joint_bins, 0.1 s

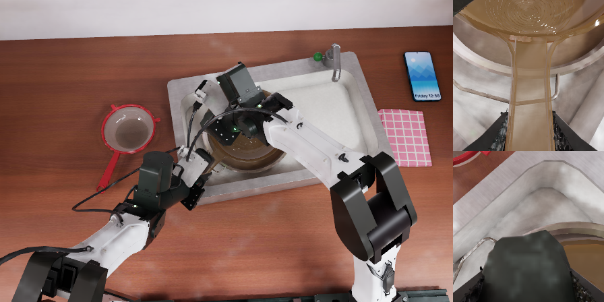R joints 32 118 89 -29 -11 -19, 419 51 109, 35 45 -83, 80 -59 2, 47. L joints -19 84 26 16 20 17, 310 84 69, 55 -55 -63, -71 -71 0, 24. Camera 19 34 909, 38 -1 -93, -4 -100 -1

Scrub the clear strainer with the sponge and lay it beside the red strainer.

125 136 142 122 131 124 16 128 128 128 128 128 128 0
